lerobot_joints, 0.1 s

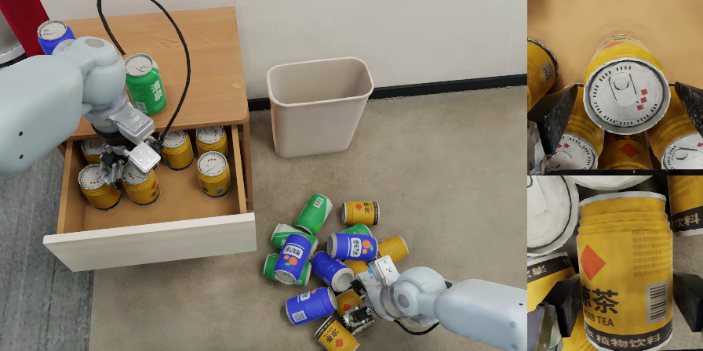R joints -29 33 -56 84 85 -29 8, 332 -266 26, 13 25 -96, 28 -94 -20, 65. L joints 133 72 -69 -62 -32 -19 63, 601 167 379, 0 1 -100, -68 74 1, 79. Camera 86 1 1193, 50 -9 -86, -17 -98 0
{"right_j1.pos": -29.0, "right_j2.pos": 32.8, "right_j3.pos": -55.8, "right_j4.pos": 84.2, "right_j5.pos": 85.2, "right_j6.pos": -28.8, "right_j7.pos": 8.3, "right_grip.pos": 64, "left_j1.pos": 132.7, "left_j2.pos": 72.3, "left_j3.pos": -68.5, "left_j4.pos": -62.3, "left_j5.pos": -31.7, "left_j6.pos": -18.6, "left_j7.pos": 62.5, "left_grip.pos": 78}

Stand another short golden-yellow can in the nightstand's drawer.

{"right_j1.pos": -27.6, "right_j2.pos": 28.7, "right_j3.pos": -54.7, "right_j4.pos": 90.4, "right_j5.pos": 87.0, "right_j6.pos": -30.7, "right_j7.pos": 10.2, "right_grip.pos": 23, "left_j1.pos": 129.5, "left_j2.pos": 71.8, "left_j3.pos": -69.3, "left_j4.pos": -62.9, "left_j5.pos": -33.2, "left_j6.pos": -19.2, "left_j7.pos": 65.5, "left_grip.pos": 79}
